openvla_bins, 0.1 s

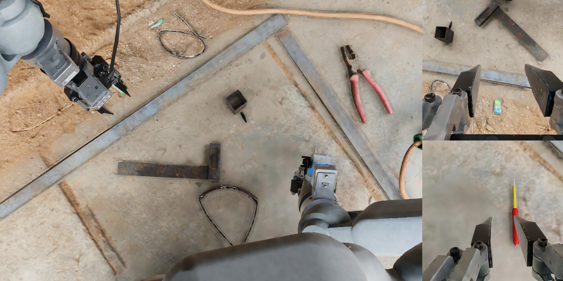R 213 62 1427, 4 -32 95, 100 9 -1, 24. L -176 -72 1228, 43 36 83, -70 72 5, 45. Camera 1451, 0 -17 -99

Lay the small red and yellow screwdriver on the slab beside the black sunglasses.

130 129 128 128 128 129 59 128 128 128 128 128 128 117
